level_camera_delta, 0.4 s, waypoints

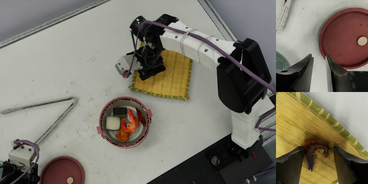R 51 752 307, -23 96 -15, -52 0 86, 52. L -311 699 -74, 13 90 41, 96 -1 -27, 22. Camera 775, 1 96 27, 100 -1 0

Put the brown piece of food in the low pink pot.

R504501497499500499481 L500500500500500500499
